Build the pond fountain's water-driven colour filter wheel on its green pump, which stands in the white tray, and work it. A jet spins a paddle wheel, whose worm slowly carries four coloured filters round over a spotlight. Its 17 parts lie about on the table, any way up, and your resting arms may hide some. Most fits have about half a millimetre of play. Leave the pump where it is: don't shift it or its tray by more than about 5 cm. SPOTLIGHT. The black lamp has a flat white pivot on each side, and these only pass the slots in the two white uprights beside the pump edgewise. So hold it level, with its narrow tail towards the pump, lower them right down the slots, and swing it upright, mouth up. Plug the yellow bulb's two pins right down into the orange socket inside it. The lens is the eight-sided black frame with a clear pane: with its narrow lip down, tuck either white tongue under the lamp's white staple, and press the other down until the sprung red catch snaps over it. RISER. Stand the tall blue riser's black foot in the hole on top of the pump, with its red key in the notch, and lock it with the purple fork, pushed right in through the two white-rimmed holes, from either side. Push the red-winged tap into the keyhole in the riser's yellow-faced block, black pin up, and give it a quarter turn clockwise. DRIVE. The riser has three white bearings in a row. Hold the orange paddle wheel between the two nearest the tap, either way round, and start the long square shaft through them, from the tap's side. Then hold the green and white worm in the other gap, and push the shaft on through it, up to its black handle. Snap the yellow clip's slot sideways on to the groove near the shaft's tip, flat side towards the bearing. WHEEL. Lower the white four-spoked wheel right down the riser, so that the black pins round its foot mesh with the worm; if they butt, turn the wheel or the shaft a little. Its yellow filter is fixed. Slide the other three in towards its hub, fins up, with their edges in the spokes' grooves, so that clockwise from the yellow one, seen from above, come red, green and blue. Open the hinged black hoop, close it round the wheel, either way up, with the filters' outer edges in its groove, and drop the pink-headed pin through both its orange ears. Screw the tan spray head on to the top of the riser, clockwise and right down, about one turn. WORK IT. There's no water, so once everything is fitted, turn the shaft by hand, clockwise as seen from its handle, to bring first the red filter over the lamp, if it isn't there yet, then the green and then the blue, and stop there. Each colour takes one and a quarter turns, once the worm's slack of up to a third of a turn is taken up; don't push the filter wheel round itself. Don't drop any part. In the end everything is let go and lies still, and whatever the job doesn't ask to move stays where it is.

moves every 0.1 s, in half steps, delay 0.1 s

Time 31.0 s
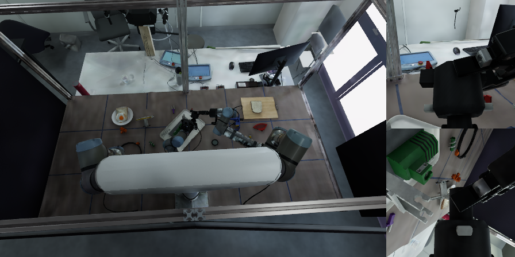C564 R508850454404522514474415454061 L507859441538546580592490463029

L500502500500500500512
L500500500500500500512
L500500500500500500512
hold
hold
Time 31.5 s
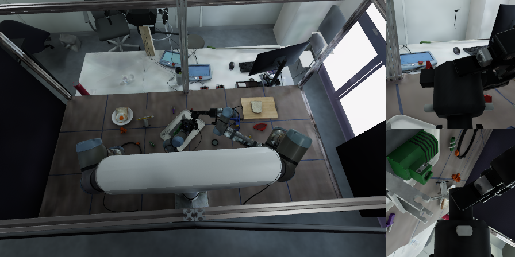C564 R508850454404522514474415454061 L507859441538546580592490463041

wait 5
L496496492
L493492484
L491488477
L487490475
L487488475
L487490475
L489490477
